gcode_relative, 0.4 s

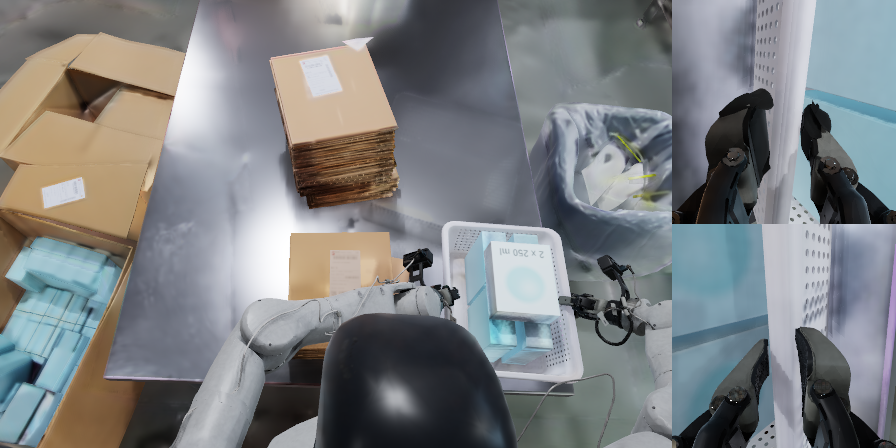R 447 -524 108, 43 57 -70, -7 -75 -66, 17. L 456 -236 108, 42 -51 -75, 8 -80 59, 18. Camera 56 55 1225, 47 0 -89, 3 -100 2

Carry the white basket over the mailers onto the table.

T1 G91 G1 X0.7 Y0.5 Z0.0 A-0.1 B0.1 C-0.1 S48.5
T2 G91 G1 X-1.1 Y-0.6 Z0.5 A-0.3 B-0.4 C0.1 S47.9
